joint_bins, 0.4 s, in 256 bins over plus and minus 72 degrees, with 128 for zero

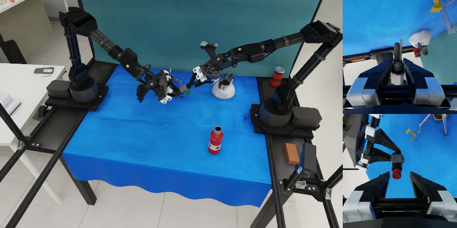R joints 7 -21 40 -12 26 62, -27 -87 202, -1 71 -71, 68 -51 -52, 42. L joints -17 10 24 63 35 107, -32 -13 146, 34 -66 -67, 94 26 23, 20. Camera -819 -128 792, 70 13 -70, 17 -99 -1

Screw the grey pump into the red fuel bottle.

127 134 124 130 126 123 193 128 128 129 129 128 127 0
